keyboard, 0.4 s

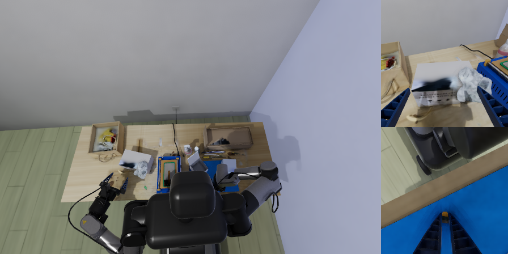R 166 1284 137, -6 98 -17, -92 1 38, 10. L -458 1091 184, 29 27 92, 96 -1 -29, 101. Camera 1299, -1 90 44, 100 1 0

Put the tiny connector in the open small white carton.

R> r23 w1 x10
